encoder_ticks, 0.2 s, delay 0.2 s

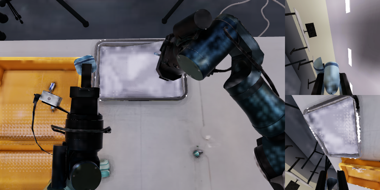R joints -65 -32 24 -94 -41 86 61, 492 -74 253, 41 26 -87, -89 31 -32, 16. L joints -18 23 -34 -107 75 -44 79, 424 124 320, 95 -4 32, -32 -16 93, 23. Camera 131 -6 860, 39 -1 -92, -1 -100 0
1304,1684,2318,981,1581,3024,2740,16,1841,2307,1666,829,2905,1548,2945,23

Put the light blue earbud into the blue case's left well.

1047,1658,2525,945,1499,2998,2473,9,1841,2307,1666,829,2905,1548,2945,0
